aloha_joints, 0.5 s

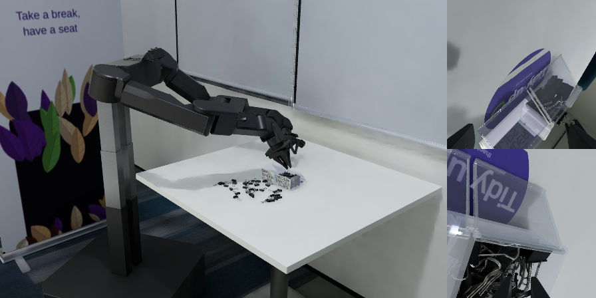R joints -71 -9 87 -34 -31 27 51, 627 88 81, 51 4 -86, 86 -6 51, 12. L joints 45 -29 -29 49 113 35 -58, 598 263 58, 40 -72 -56, 62 -24 75, 60. Camera 987 -1670 802, -32 88 -34, 94 34 0
[0.786, -0.512, -0.498, 0.863, 1.974, 0.615, -1.014, 0.60, -1.245, -0.161, 1.524, -0.592, -0.549, 0.471, 0.887, 0.12]

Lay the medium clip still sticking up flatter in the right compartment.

[0.786, -0.512, -0.498, 0.863, 1.974, 0.615, -1.014, 0.61, -1.240, -0.140, 1.522, -0.622, -0.550, 0.463, 0.893, 0.27]
